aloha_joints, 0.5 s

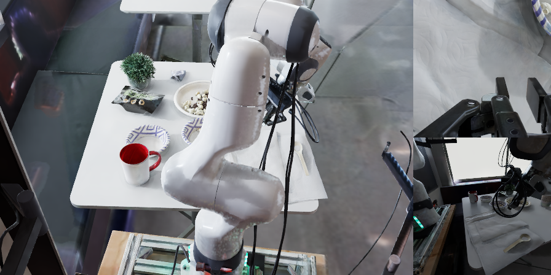R joints -11 23 -8 -119 31 122 4, 503 -77 99, -13 46 -88, 69 68 25, 23. Camera -565 -30 1063, 71 8 -70, 13 -99 1
[-0.191, 0.407, -0.132, -2.085, 0.543, 2.122, 0.061, 0.26]

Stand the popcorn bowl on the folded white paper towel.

[-0.278, 0.498, -0.036, -1.991, 0.604, 2.050, -0.387, 0.27]
